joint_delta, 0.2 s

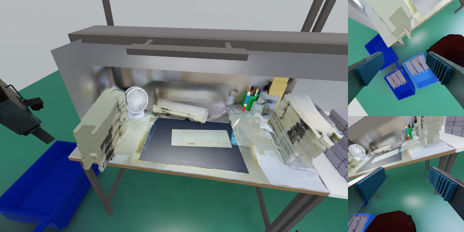R joints 32 -100 83 124 -25 3 -149, 207 -380 116, 93 1 -36, -11 -95 -31, 74. L joints -159 -68 119 -111 -61 137 -15, 404 376 339, 30 -3 -95, -64 -75 -18, 74. Torso joints 83. Base. Head 0 37. Camera 53 -1 656, 80 0 -60, 0 -100 0

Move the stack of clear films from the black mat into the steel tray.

B510497511
